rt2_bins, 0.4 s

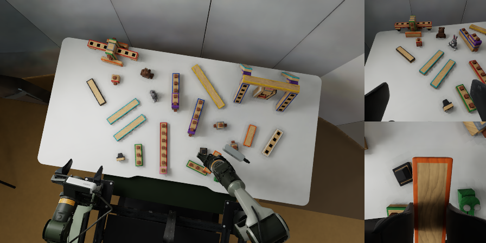R 201 -153 85, 11 9 -99, -33 -94 -12, 31. L 113 298 277, 85 -1 -52, -3 -100 -4, 100. Camera 210 -23 1295, 11 2 -99, 18 -98 0

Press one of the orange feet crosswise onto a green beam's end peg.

0 112 136 116 119 139 135 255 128 128 128 128 128 128 0
